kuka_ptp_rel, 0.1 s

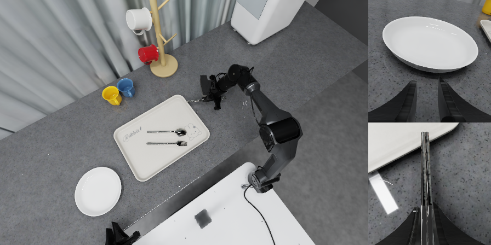R joints -12 107 -90 29 67 -83, 422 -308 43, 26 38 -89, 87 -49 5, 11. L joints 1 7 -2 -9 15 -2, 184 291 50, 94 1 -33, 5 -99 14, 23. Camera 155 -4 760, 29 -20 -93, -56 -83 0

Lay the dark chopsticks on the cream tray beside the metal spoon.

R: PTP_REL {A1 1.56, A2 -0.32, A3 0.13, A4 -0.22, A5 -0.51, A6 1.50}
R: GRIP(0.0)
L: PTP_REL {A1 0.64, A2 2.11, A3 -1.66, A4 -0.43, A5 1.43, A6 -2.70}
L: GRIP(21.6)
